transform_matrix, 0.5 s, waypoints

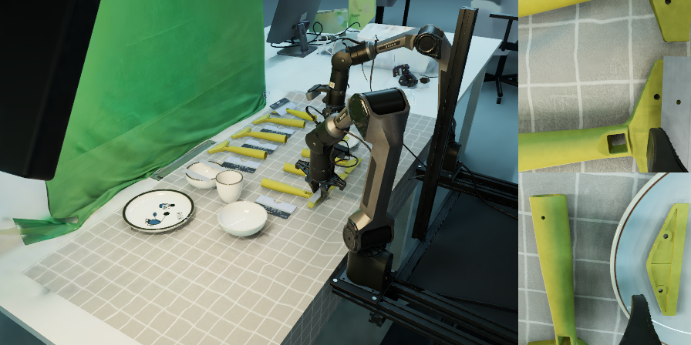R 336 -208 86, 4 8 -100, 13 -99 -8, 44. L 215 96 38, 14 -35 -93, -99 1 -15, 18. Camera -250 1087 746, 48 -71 -52, -83 -56 0
right matrix: 0.990 0.133 0.036 0.336 0.130 -0.988 0.083 -0.208 0.047 -0.078 -0.996 0.086; gripper: 0.044
left matrix: -0.063 -0.988 0.141 0.215 -0.937 0.010 -0.348 0.096 0.342 -0.155 -0.927 0.038; gripper: 0.018

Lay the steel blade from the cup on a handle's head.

right matrix: 0.990 0.133 0.037 0.336 0.129 -0.988 0.081 -0.208 0.047 -0.076 -0.996 0.085
left matrix: -0.067 -0.988 0.139 0.218 -0.938 0.015 -0.347 0.094 0.341 -0.153 -0.927 0.026; gripper: 0.004
